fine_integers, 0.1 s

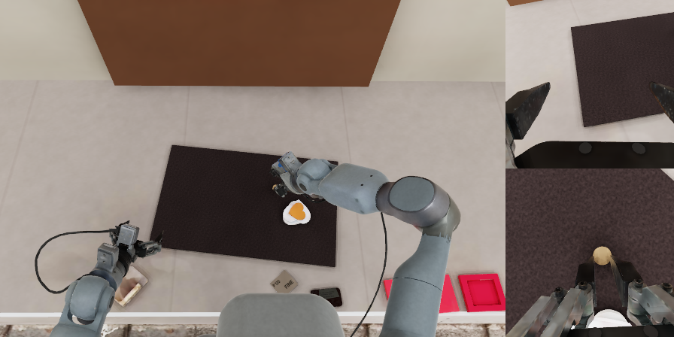R 616 -45 44, 31 29 -91, 69 -72 0, 19. L 422 337 191, 79 -20 -58, -26 -96 -3, 101. Camera -7 32 1353, 47 0 -88, 1 -100 0
61615,-4545,4438,-27094,-10847,-6007,1853,42172,33736,19116,26832,-3850,13951,10140

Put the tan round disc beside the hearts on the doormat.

61903,-4634,3533,-27106,-10866,-5990,403,42172,33736,19116,26832,-3850,13951,10140
